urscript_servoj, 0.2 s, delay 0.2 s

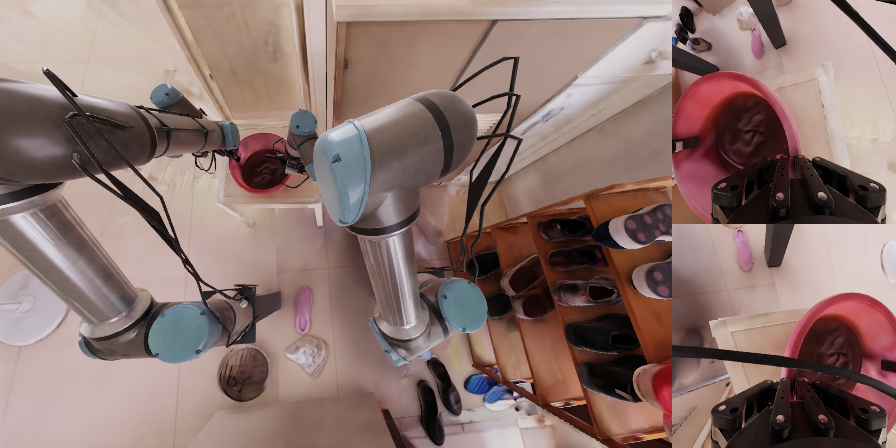R joints 112 -47 104 -156 -78 39, 530 108 491, 7 26 -96, 27 93 27, 7. L joints 87 -50 104 -140 -106 13, 591 329 494, -8 -26 -96, 26 93 -27, 7. Camera 77 -2 1320, 24 -6 -97, -9 -100 4
servoj([1.9491, -0.8236, 1.8095, -2.7225, -1.3544, 0.6740]) # right
rq_move(234) # right
servoj([1.5102, -0.8640, 1.8069, -2.4489, -1.8423, 0.2233]) # left
rq_move(234) # left

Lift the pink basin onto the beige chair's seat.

servoj([1.9498, -0.8089, 1.8091, -2.7380, -1.3558, 0.6808]) # right
rq_move(255) # right
servoj([1.5117, -0.8501, 1.8035, -2.4626, -1.8428, 0.2256]) # left
rq_move(254) # left
